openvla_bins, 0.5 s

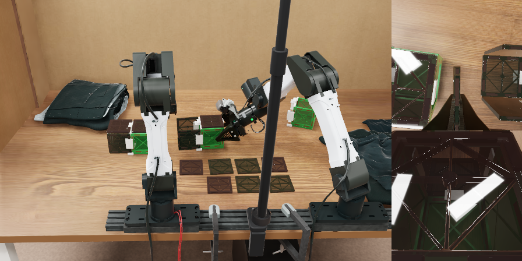R 76 7 1496, -84 49 24, -8 -55 83, 78. L -111 -35 1426, 1 50 87, 99 -14 6, 6. Camera 862, 0 -84 -54

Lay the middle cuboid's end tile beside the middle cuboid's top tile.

128 128 128 128 128 128 189 114 144 87 128 157 87 0
